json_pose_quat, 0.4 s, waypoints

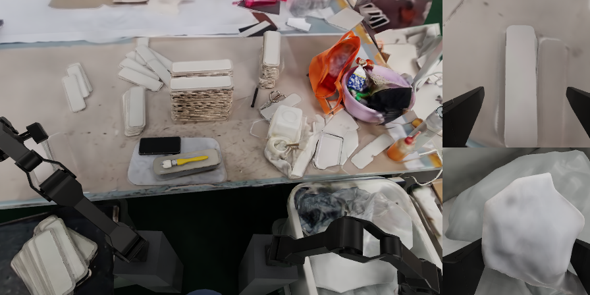R -105 -619 16, -8 -34 -94, -93 37 -6, 73. L 308 657 145, 38 30 -87, 63 -78 0, 86. Camera -180 -38 947, 54 0 -84, 3 -100 2
{"right": {"position": [-0.105, -0.619, 0.016], "rotation": [0.130, 0.548, -0.817, 0.124], "gripper": 0.073}, "left": {"position": [0.308, 0.657, 0.145], "rotation": [0.082, -0.913, -0.321, -0.238], "gripper": 0.086}}

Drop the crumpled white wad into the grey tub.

{"right": {"gripper": 0.086}, "left": {"rotation": [0.081, -0.913, -0.322, -0.238]}}
